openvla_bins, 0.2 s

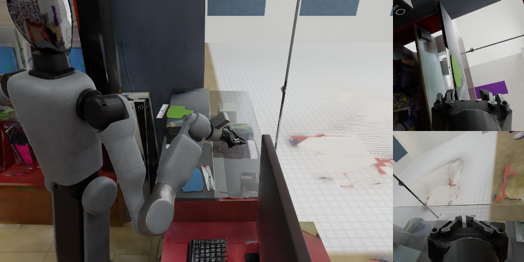R 198 44 1307, 68 21 70, 28 81 -52, 10. L -350 -147 1684, 97 7 25, 23 -71 -67, 56. Camera 765, 0 -88 -48

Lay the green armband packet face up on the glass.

135 131 128 124 133 141 0 163 134 145 102 127 131 110
